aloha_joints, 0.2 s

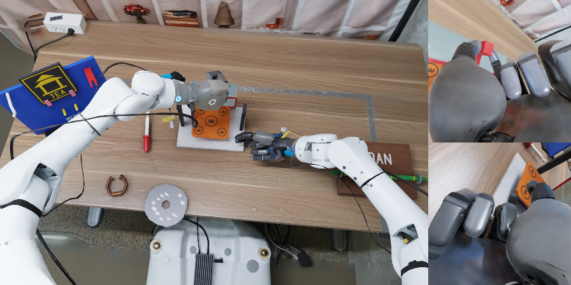R joints -19 -56 -53 -94 93 -47 -5, 527 -70 82, -5 99 -9, -9 9 99, 22, tips -58 -148 230, -56 -178 229, -28 -136 138, -7 -141 132, 7 -153 121. L joints -2 40 63 -92 120 -37 26, 660 15 185, 89 -2 -46, -2 -100 0, 14, tips -60 155 218, -61 180 218, -32 148 126, -15 158 120, 5 161 111. Camera 110 -17 1036, 39 2 -92, 5 -100 0
[-0.040, 0.706, 1.106, -1.608, 2.094, -0.647, 0.458, 0.14, -0.060, 0.155, 0.218, -0.061, 0.180, 0.218, -0.032, 0.148, 0.126, -0.015, 0.158, 0.120, 0.005, 0.161, 0.111, -0.329, -0.975, -0.931, -1.637, 1.629, -0.814, -0.087, 0.23, -0.058, -0.148, 0.230, -0.056, -0.178, 0.229, -0.028, -0.136, 0.138, -0.007, -0.141, 0.132, 0.007, -0.153, 0.121]

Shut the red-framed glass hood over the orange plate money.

[-0.010, 0.770, 1.076, -1.733, 1.977, -0.751, 0.403, 0.11, -0.060, 0.155, 0.218, -0.061, 0.179, 0.218, -0.032, 0.148, 0.126, -0.015, 0.158, 0.120, 0.005, 0.161, 0.111, -0.482, -1.119, -0.907, -1.746, 1.441, -0.524, 0.207, 0.26, -0.058, -0.148, 0.230, -0.056, -0.177, 0.229, -0.028, -0.136, 0.138, -0.007, -0.141, 0.132, 0.007, -0.153, 0.121]
